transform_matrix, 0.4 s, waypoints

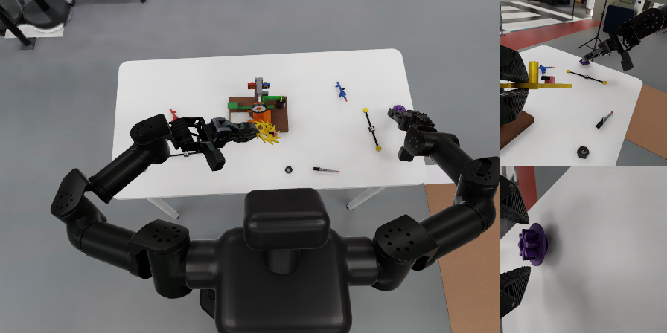R 581 -534 30, 70 -12 -71, 16 99 0, 51. L 417 37 224, 22 -83 -51, -38 40 -83, 6. Camera -24 57 1250, 30 0 -95, -2 -100 -1
right matrix: -0.699 0.164 0.696 0.581 0.116 0.986 -0.117 -0.534 -0.706 -0.001 -0.708 0.030; gripper: 0.051
left matrix: -0.897 -0.382 0.225 0.417 -0.381 0.405 -0.831 0.037 0.227 -0.831 -0.508 0.224; gripper: 0.006

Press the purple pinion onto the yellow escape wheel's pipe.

right matrix: -0.699 0.167 0.695 0.583 0.118 0.986 -0.118 -0.535 -0.705 0.000 -0.709 0.026; gripper: 0.052
left matrix: -0.897 -0.380 0.224 0.416 -0.379 0.402 -0.834 0.037 0.227 -0.833 -0.504 0.224; gripper: 0.000
